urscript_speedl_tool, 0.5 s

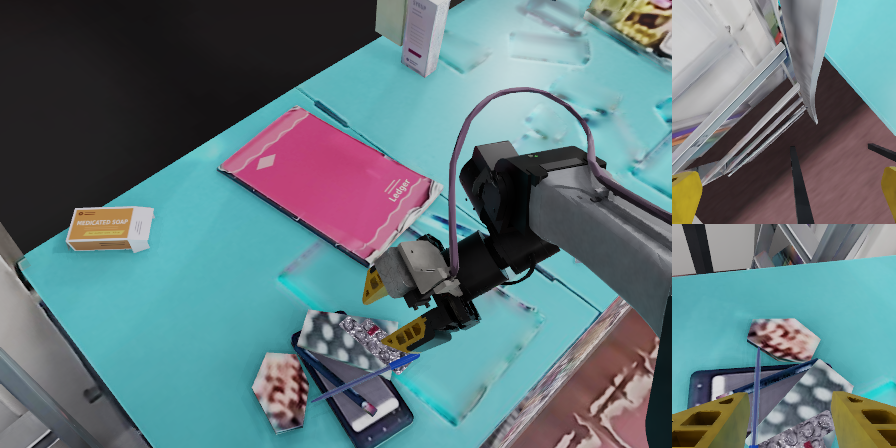R 49 569 316, -81 54 -23, -39 -20 90, 43. L -397 391 179, -2 90 43, 100 -1 6, 94. Camera 698, 0 79 61, 100 0 0

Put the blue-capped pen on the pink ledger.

speedl(in_tool([-0.022, -0.005, 0.018, 0.04, 0.00, 0.01]), a=5) # right
rq_move(140) # right
speedl(in_tool([0.000, 0.000, 0.000, 0.00, 0.00, 0.00]), a=5) # left
rq_move(0) # left
